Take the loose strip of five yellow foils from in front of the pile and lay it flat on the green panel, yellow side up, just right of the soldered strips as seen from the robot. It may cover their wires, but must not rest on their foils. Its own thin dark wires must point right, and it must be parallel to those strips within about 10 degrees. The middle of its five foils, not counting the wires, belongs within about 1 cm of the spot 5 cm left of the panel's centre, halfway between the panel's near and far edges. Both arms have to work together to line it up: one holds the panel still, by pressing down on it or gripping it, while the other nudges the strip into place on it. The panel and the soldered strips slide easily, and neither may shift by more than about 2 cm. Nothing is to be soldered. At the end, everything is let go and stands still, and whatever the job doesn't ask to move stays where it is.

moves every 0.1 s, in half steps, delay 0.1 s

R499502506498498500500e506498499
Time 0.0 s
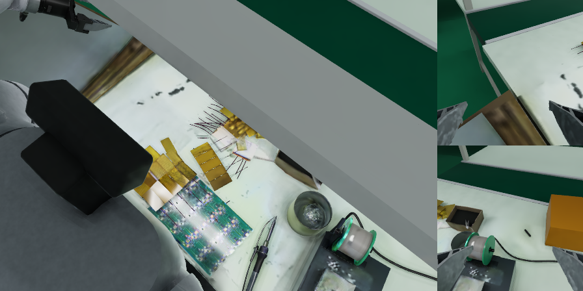C564 R581634255526557578594504466082e495606170 L429667425575560528534502406083e364604335

R493510521496490499500e521494498
R483524543490480498500e542488497
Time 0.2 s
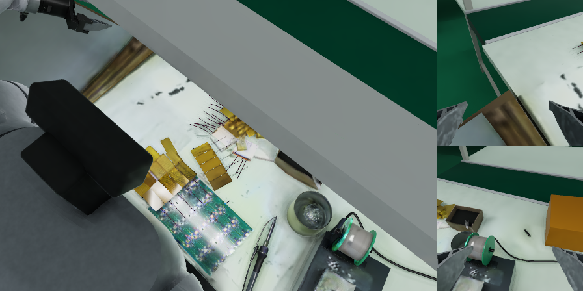C564 R580634257524558578595503468082e497605170 L429667425575560528534502406083e364604335

R472536566486472499500e564484497
R458544583482462498500e584478501
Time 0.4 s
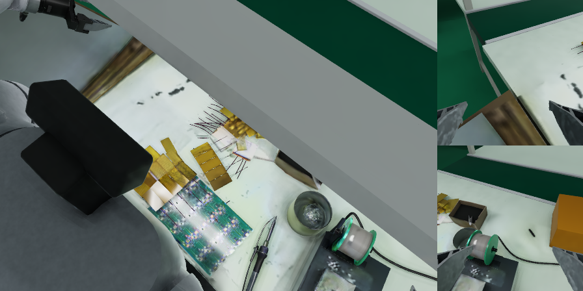C564 R578638262518561577597501477082e503604170 L429667425575560528534502406083e364604335

R442554590478454495500e599474507
R427562595478448495500e609472517
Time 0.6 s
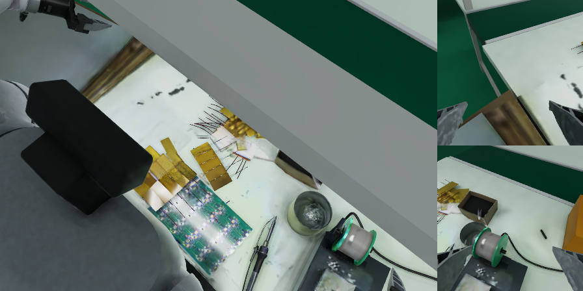C564 R573643271508567574600497491082e512602170 L429667425575560528534502406083e364604335

R409568593478444495500e617470529
R394572586477440495500e620470542
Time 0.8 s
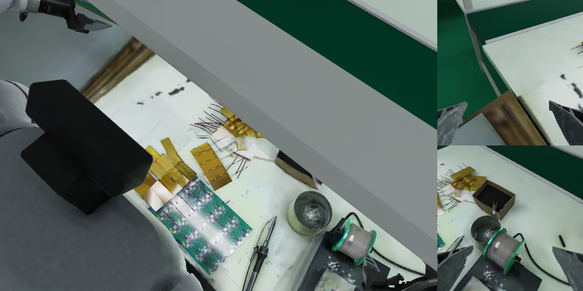C564 R566650280496572569599495510082e523599173 L429667425575560528534502406083e364604335

R380574573478436495500e621472555
R373572557481436494500e614476567
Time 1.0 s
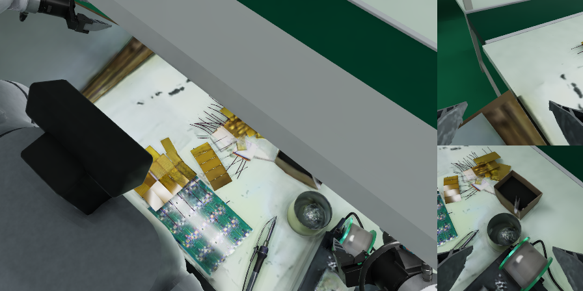C564 R554657288484577561595495532082e535596178 L429667425575560528534502406083e364604335

R366570541481436494500e606478576
R366564525484438497500e597482584
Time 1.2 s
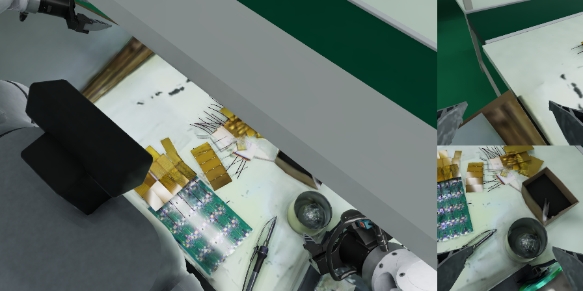C564 R542664292474582551585495552082e545594185 L429667425575560528534502406083e364604335

R373558510486442497500e584486585
R382554495488446499500e570492584
